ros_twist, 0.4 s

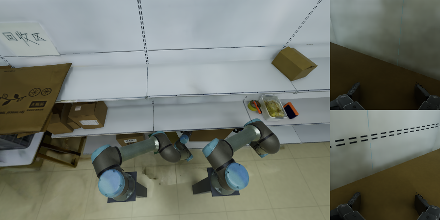R 606 -708 315, 73 50 -47, -55 2 -83, 88. L 617 -271 317, 76 -42 -50, 54 -1 84, 88. Camera -87 43 1757, 53 -2 -85, -5 -100 -1

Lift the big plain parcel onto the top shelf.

right_twist: {linear: {x: -0.001, y: 0.006, z: 0.000}, angular: {x: 0.00, y: 0.00, z: 0.00}}
right_gripper: {position: 0.088}
left_twist: {linear: {x: 0.001, y: -0.007, z: -0.001}, angular: {x: 0.00, y: 0.00, z: 0.00}}
left_gripper: {position: 0.088}
